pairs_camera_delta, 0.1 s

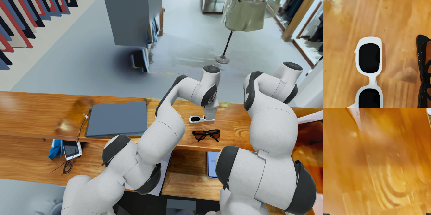R 513 14 859, 0 63 78, -32 74 -60, 78. L 236 11 906, 9 62 78, 12 77 -62, 78. Camera 1091, 0 -63 -78

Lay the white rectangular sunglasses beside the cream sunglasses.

R: position x=+0 y=+0 z=+0 rotation rx=-0.1 ry=+0.1 rz=+0.1 | L: position x=+0 y=-1 z=-1 rotation rx=+0.2 ry=+0.5 rz=-0.4 grip=-1
